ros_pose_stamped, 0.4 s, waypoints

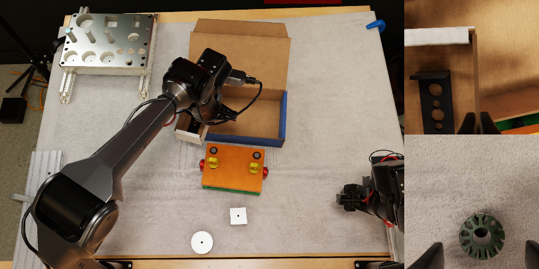R 175 -264 78, 37 0 -93, -2 -100 -1, 58. L 353 68 105, 14 -7 -99, -31 -95 2, 2. Camera 11 33 853, 37 6 -93, 0 -100 -7
right_pose: {position: {x: 0.1751, y: -0.2637, z: 0.0784}, orientation: {x: -0.982, y: 0.012, z: -0.189, w: 0.001}}
right_gripper: {position: 0.0579}
left_pose: {position: {x: 0.3533, y: 0.0676, z: 0.1049}, orientation: {x: 0.984, y: -0.157, z: 0.075, w: 0.023}}
left_gripper: {position: 0.0025}

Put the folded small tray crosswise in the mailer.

right_pose: {position: {x: 0.1752, y: -0.2636, z: 0.0785}, orientation: {x: -0.982, y: 0.011, z: -0.189, w: 0.001}}
right_gripper: {position: 0.0583}
left_pose: {position: {x: 0.3783, y: 0.0621, z: 0.1110}, orientation: {x: 0.992, y: -0.098, z: 0.084, w: 0.008}}
left_gripper: {position: 0.0000}
